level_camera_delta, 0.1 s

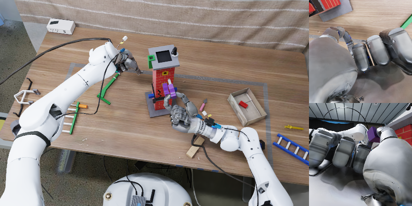R 70 813 475, -33 -86 39, 94 -25 23, 16, tips -46 -149 231, -45 -172 231, -20 -143 135, 1 -143 131, 21 -149 124. L -67 960 673, 43 82 -37, -37 54 76, 0, tips -57 162 212, -58 167 214, -32 149 122, -11 151 120, 9 156 112. Camera 1116, 0 88 48, 100 0 0

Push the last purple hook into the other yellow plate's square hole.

R493497505495500512484m500500500 L500500500t500499500i500499500
